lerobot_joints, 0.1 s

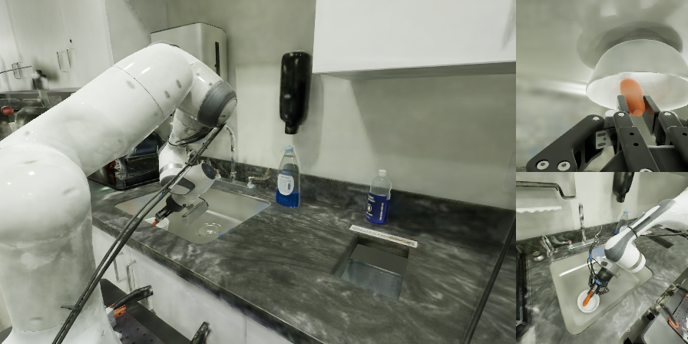R joints -11 53 45 -117 46 162 -132, 465 421 -70, -12 73 -68, -97 -22 -6, 21. Camera -100 -441 395, 80 54 -27, 56 -83 0
{"j1.pos": -11.2, "j2.pos": 53.2, "j3.pos": 45.1, "j4.pos": -117.1, "j5.pos": 46.3, "j6.pos": 162.5, "j7.pos": -132.1, "grip.pos": 24}

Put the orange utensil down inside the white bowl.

{"j1.pos": -11.6, "j2.pos": 53.0, "j3.pos": 45.2, "j4.pos": -117.5, "j5.pos": 46.4, "j6.pos": 162.3, "j7.pos": -132.1, "grip.pos": 5}
